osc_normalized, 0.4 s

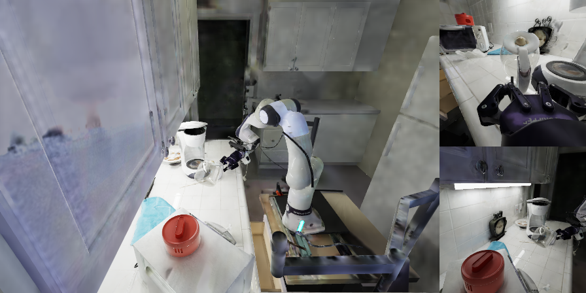R 397 -310 264, 74 61 -27, 64 -77 -1, 52. Camera 454 827 999, -3 -89 -45, -100 4 0

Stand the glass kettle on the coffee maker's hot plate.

[0.002, 0.001, 0.001, 0.000, 0.000, 0.000, -0.18]
